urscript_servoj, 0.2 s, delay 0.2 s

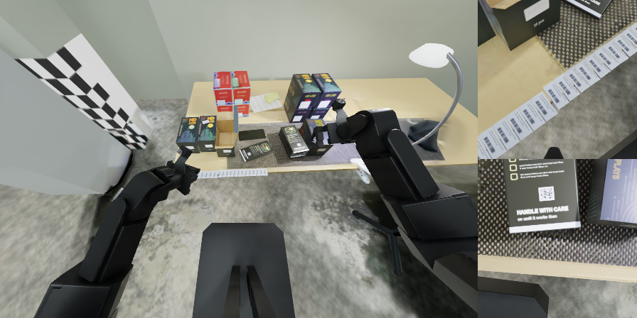R joints -16 37 16 -109 -36 -17 88, 532 -293 228, 39 6 -92, 14 -99 0, 99. L joints -14 -23 -2 122 29 -20 -61, 417 177 190, 58 -41 -71, -58 -82 0, 0. Torso joints 13. Base. Camera 217 26 627, 50 1 -87, 1 -100 0
servoj([-0.2855, 0.6428, 0.2878, -1.9033, -0.6268, -0.2899, 1.5406]) # right
rq_move(2) # right
servoj([-0.2462, -0.4032, -0.0393, 2.1379, 0.4977, -0.3497, -1.0673]) # left
rq_move(255) # left
set_torso([0.013])
set_base([0.000, 0.000, 0.0000])

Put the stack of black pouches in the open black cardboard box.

set_base([0.020, 0.002, 0.0013])
